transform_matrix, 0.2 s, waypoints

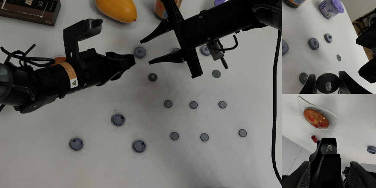R 341 -91 136, -8 78 -62, -80 -43 -42, 38. L 331 -39 105, 50 -76 -41, -26 -59 76, 22. Camera 3 -6 708, 39 -10 -92, -1 -99 10
right matrix: 0.593 -0.801 -0.084 0.341 -0.464 -0.426 0.777 -0.091 -0.657 -0.422 -0.624 0.136; gripper: 0.038
left matrix: 0.825 -0.261 0.500 0.331 0.274 -0.589 -0.760 -0.039 0.494 0.764 -0.415 0.105; gripper: 0.022

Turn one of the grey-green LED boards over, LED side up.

right matrix: 0.806 -0.588 0.070 0.293 -0.580 -0.762 0.287 -0.166 -0.115 -0.273 -0.955 0.141
left matrix: 0.892 -0.280 0.354 0.290 -0.131 -0.911 -0.391 -0.032 0.432 0.302 -0.850 0.074; gripper: 0.016
